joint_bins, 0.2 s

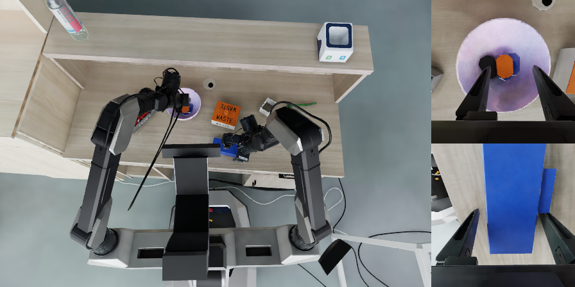R joints 26 125 -49 -15 8 -51, 306 -136 25, 11 35 -93, 96 -27 1, 79. L joints -27 136 -106 15 8 -18, 508 89 102, 46 -21 -86, -13 -98 18, 55. Camera 30 -49 1002, 30 0 -95, -2 -100 -1

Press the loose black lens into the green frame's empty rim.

125 112 131 141 129 125 192 128 128 128 128 128 128 132
